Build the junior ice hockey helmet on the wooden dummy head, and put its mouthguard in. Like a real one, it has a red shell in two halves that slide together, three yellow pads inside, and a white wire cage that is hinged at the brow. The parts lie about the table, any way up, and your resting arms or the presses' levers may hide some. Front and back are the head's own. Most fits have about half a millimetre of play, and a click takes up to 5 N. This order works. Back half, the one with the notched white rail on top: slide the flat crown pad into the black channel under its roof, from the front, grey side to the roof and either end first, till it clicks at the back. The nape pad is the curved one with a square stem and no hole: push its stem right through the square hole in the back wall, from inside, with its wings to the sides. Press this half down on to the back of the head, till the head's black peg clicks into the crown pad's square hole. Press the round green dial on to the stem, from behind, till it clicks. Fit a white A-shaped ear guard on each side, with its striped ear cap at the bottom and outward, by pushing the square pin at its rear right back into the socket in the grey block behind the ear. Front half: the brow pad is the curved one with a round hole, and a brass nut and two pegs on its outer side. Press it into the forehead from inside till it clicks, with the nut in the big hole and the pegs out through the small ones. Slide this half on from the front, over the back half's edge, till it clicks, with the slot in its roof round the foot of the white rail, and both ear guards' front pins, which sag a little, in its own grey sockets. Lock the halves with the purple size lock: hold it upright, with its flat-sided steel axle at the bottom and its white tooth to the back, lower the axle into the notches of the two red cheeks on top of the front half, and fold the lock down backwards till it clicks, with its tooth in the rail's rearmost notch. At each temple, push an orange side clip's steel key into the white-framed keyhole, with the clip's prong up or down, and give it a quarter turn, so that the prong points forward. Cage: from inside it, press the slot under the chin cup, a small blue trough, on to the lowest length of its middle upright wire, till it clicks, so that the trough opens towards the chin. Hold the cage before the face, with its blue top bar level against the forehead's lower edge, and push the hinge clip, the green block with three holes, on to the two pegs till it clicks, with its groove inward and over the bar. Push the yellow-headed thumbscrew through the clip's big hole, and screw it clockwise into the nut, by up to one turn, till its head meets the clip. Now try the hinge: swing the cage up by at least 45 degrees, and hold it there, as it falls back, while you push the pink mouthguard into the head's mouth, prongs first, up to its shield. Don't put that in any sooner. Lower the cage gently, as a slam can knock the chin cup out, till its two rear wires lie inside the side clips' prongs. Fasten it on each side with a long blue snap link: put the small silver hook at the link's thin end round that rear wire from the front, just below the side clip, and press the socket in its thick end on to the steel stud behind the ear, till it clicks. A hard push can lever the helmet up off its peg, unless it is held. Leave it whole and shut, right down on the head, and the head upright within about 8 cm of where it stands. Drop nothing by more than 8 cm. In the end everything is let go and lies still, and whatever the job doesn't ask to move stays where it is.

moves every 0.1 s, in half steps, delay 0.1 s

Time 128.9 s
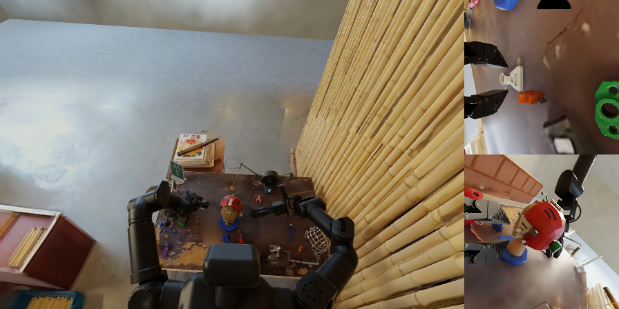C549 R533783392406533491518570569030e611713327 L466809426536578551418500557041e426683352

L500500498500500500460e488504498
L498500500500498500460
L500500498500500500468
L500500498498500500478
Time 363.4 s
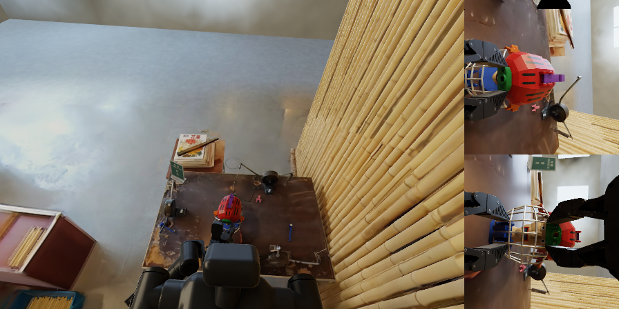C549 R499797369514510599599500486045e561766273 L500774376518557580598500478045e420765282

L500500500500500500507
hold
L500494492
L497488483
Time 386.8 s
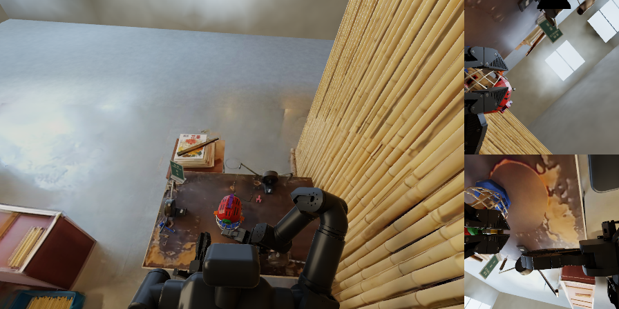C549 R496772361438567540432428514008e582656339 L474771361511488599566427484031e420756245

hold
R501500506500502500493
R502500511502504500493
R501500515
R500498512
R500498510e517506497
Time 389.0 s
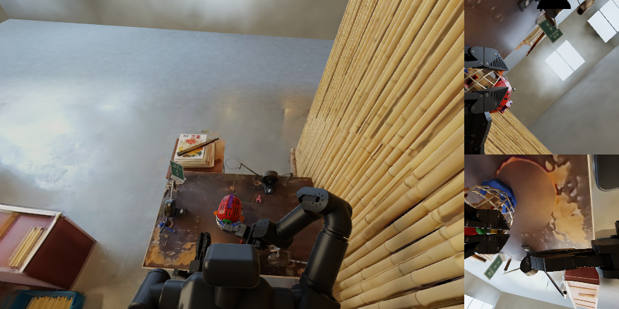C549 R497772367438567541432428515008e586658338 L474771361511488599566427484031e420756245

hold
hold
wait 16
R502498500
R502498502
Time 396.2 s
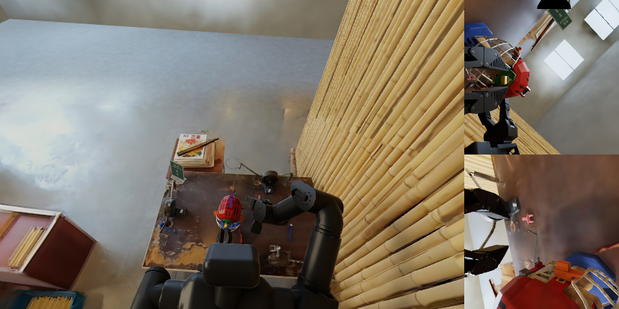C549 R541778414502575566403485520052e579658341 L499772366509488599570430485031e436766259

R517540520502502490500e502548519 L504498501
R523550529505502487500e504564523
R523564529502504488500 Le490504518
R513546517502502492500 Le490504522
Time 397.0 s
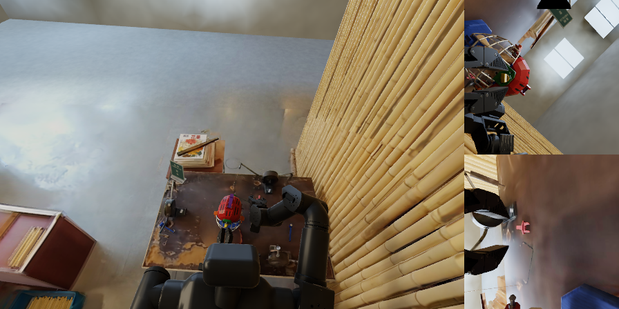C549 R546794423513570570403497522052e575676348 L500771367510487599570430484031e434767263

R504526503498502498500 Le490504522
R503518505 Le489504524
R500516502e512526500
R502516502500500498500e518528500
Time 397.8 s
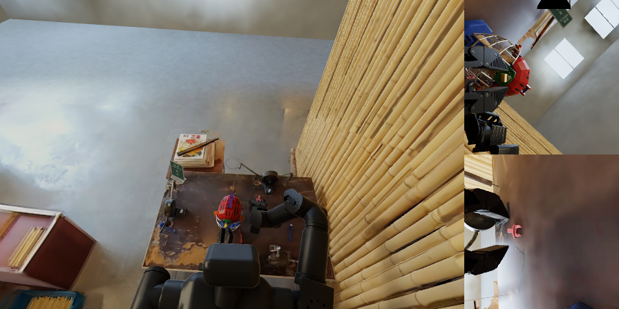C549 R548801425516570570403499523052e578685348 L500771367510487599570430484031e432767266

Re511508498 Le495502515
Re511508498
hold
hold
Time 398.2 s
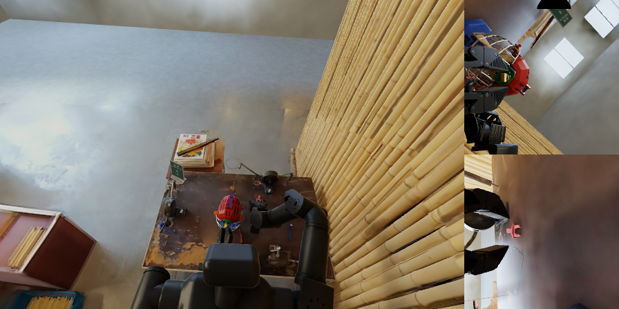C549 R548801425516570570403499523052e579686348 L500771367510487599570430484031e432767268

hold
hold
hold
hold
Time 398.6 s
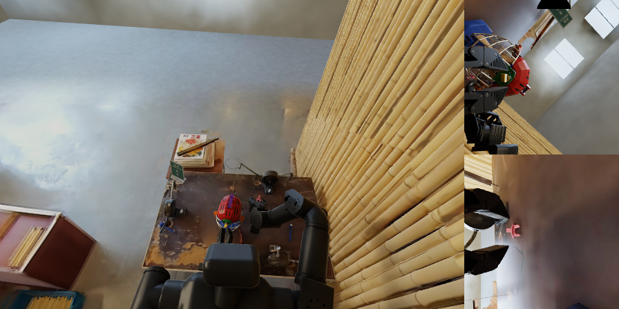C549 R548801425516570570403499523052e579686348 L500771367509487599570430484031e432767268

hold
hold
R504514513 L500500502
R508524524 L501500506500500502500
R508526524500502498500 L500500508
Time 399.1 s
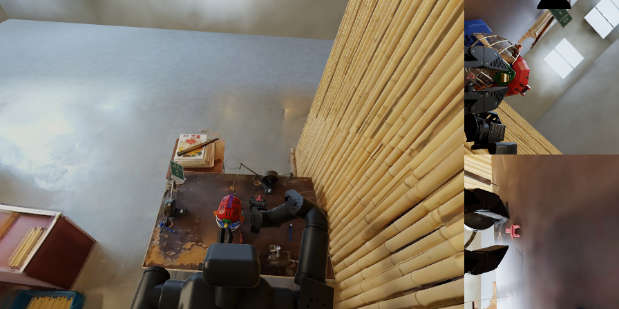C549 R549803427516570570403499523052e579688348 L500771367510487599570431484031e432767268

R503520517 L501498506
R499518514e509528498 L498498508
R500516512e515526497 L500500508500500502500
R506514511 L500500508
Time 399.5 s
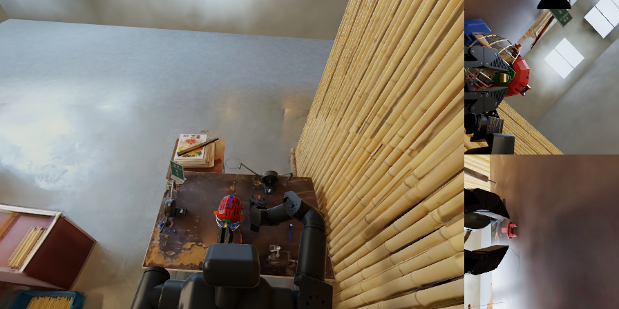C549 R550807431517569570403500524052e578693349 L500771368510488599571431484031e431767269

R502512511 L498498508e494502519
R500508508 L499498506e494502521
R497508506 L503498507
R498510508e509516498 L503500505500500502500
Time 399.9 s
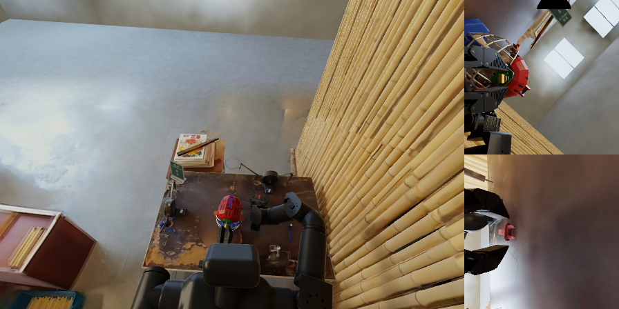C549 R551809433518569570403500524052e578696348 L500771369510488599571432484031e430768271

R498508508e511516496 L499500504
R504506503
hold
R498500500500500500460 L500500502500500500469
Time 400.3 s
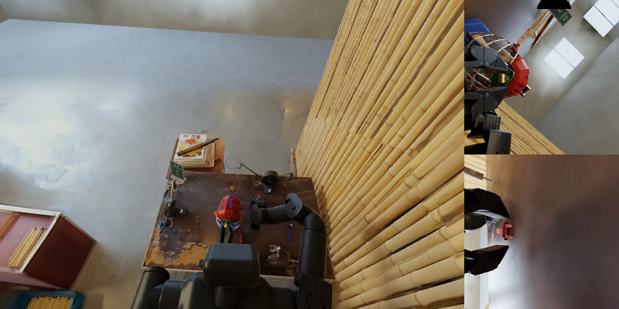C549 R551810434517569570403500524052e579698348 L500771370510488599572432484031e430768272

R498500500500500500460 L500500502500500500469
R498500500500500500460 L500500502500500500479
R500502498498500500467 L500500502500500500483
R500500498498500500467 L500500502500500500483
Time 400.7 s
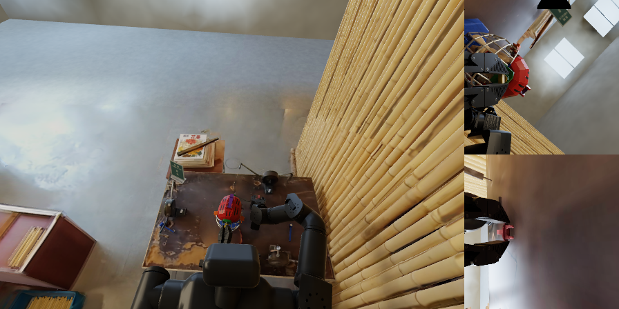C549 R550810434517569570403500524034e579698348 L500771370510488599572432484017e430768272

R500500498500500500467 L500500500500500500483
hold
hold
hold
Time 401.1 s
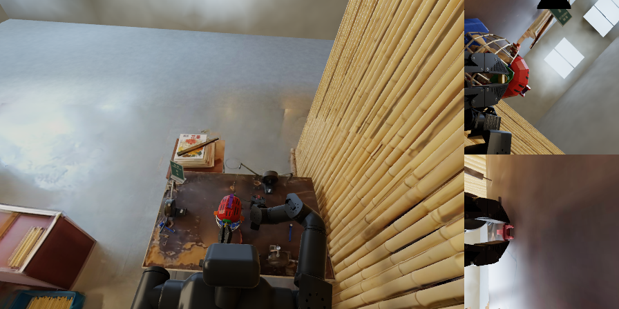C549 R550810434517569570403500524034e579698348 L500771370510488599572432484017e430768272

hold
L500500500503500517490
L500500502508500532490
L497500504509500538490
L498500502509500538490
L498500502509498538490
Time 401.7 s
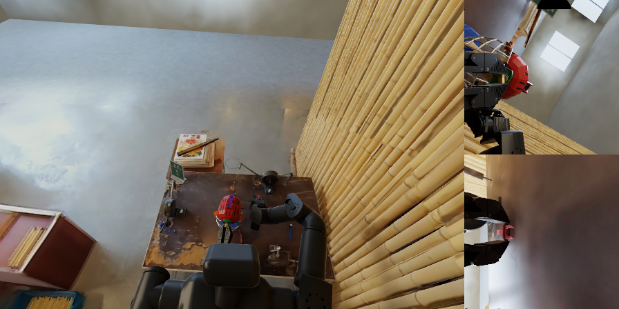C549 R550810434517569570403500524034e579698348 L500771370513485598585451481017e425766272

L498500502509498538490
L498500502506500540490
L498500500506500540490
L498498500509500538490e472488488
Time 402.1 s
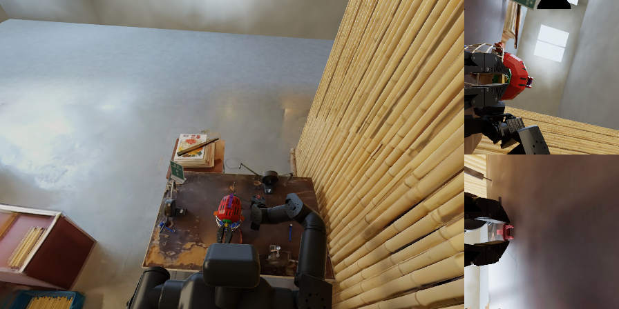C549 R550810434517569570403500524034e579698348 L500771371517484597596479479017e418764273

L498500500509500538490e476488485
L498500502509498538490
L498498502509498538490
L498498500507500538490
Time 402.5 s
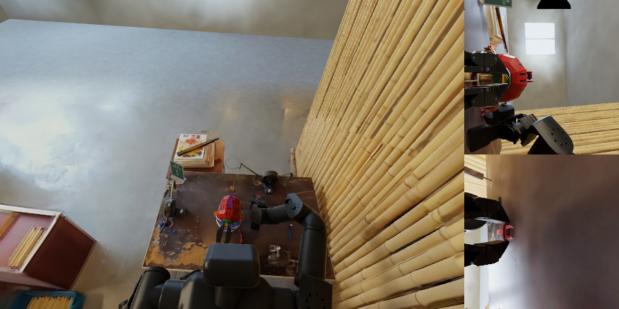C549 R550810434517569570403500524034e579698348 L500771371522483596597508479017e412762271

L498498500507500538490
L498498500509500538490
L500498500509500538490
L500498500509500538490
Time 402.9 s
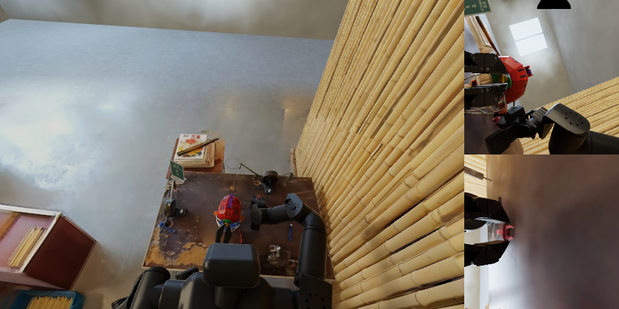C549 R550810434517569570403500524034e579698348 L500771371527484595591537481017e407759272

L500498500509500538490
L500498500507500538490
L500498500507500536490e491494492
L500498500504500521490e498498491
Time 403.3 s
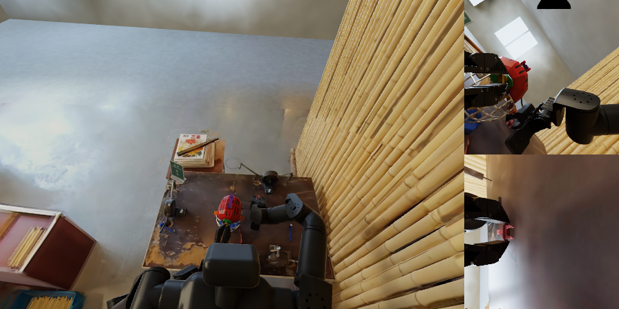C549 R550810434517569570403500524034e579698348 L500771371531487594577562484017e403757272

hold
hold
hold
hold
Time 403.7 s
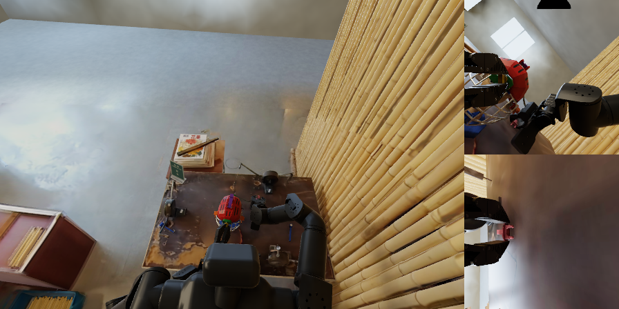C549 R550810434517569570403500524034e579698348 L500771371531488594573567484017e403756272

L500500500503500515490
L500500500508500532490
L500500500509500538490
L500500498507500538490
L502500498507500538490
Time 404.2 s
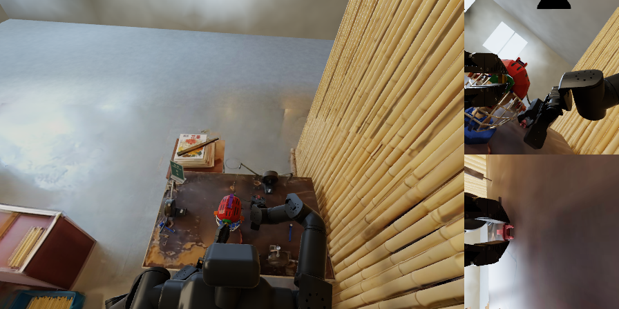C549 R550810434517569570403500524034e579698348 L500771371534490594556582488017e401756273

L502500500507500538490
L502500498507500538490
L502500498509500538490
L502500498509500538490
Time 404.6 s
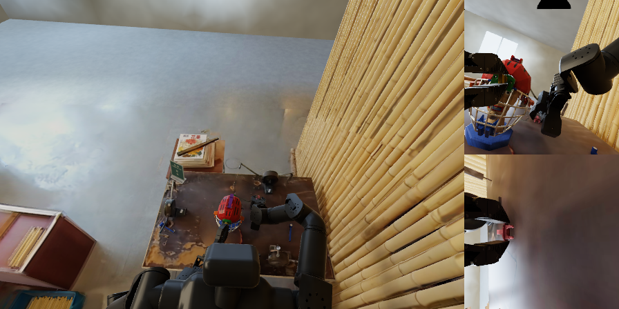C549 R550810434517569570403500524034e579698348 L500771371535495593530595494017e401756276

L502500498507500538490
L502502498507500538490
L502502498509502538490
L502502500509502538490
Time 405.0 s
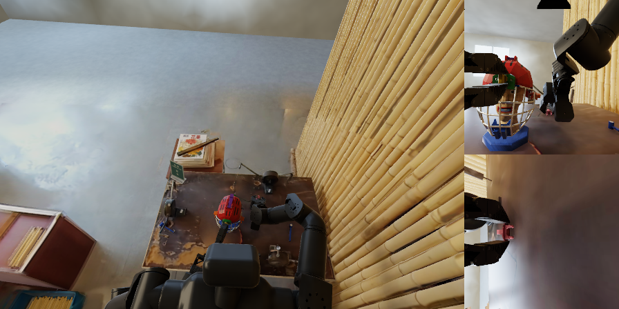C549 R550810434517569570403500524034e579698348 L500771371536500593502600500017e401756280

L502502500509500538490e505504505
L502502500509500538490e506504501
L502502500507500538490
L502502500506500540490
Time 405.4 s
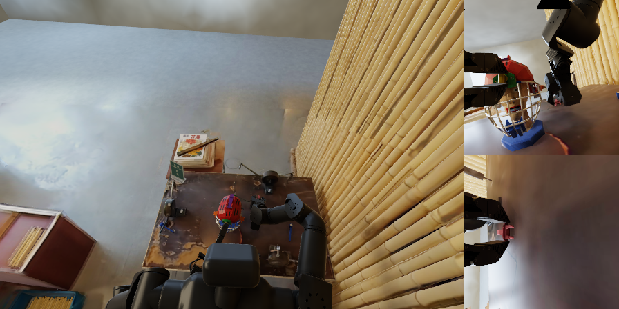C549 R550810434517569570403500524034e579698348 L500771371535504593473596506017e402756282

L502502500508500540490
L500502502509500538490
L500502502509500538490
L500502502508500540490
